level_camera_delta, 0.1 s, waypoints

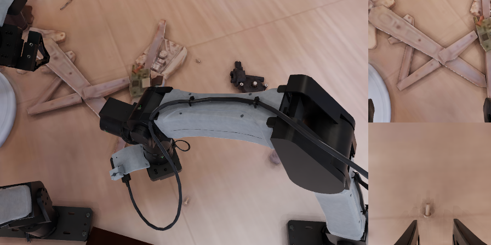R -48 673 249, 0 100 0, -35 0 94, 31. L -311 460 402, 11 87 48, 97 0 -24, 97. Camera 709, 0 88 48, 100 0 0

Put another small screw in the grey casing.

R500515494500498498499 L500500500500500500501
